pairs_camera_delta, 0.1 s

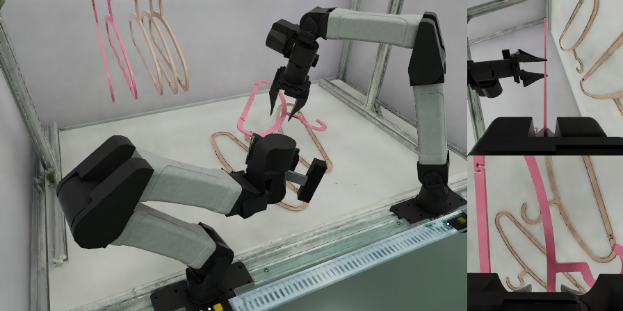R 127 -111 961, -19 66 73, 94 33 -5, 46. L 48 -41 812, 12 -48 87, -29 82 50, 3. Camera 629, 0 -82 -58

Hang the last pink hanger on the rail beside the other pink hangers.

R: position x=+7 y=-18 z=-20 rotation rx=+1.1 ry=-2.2 rz=-1.8 | L: position x=-6 y=+0 z=+5 rotation rx=-0.3 ry=-0.1 rz=-1.9 grip=-3
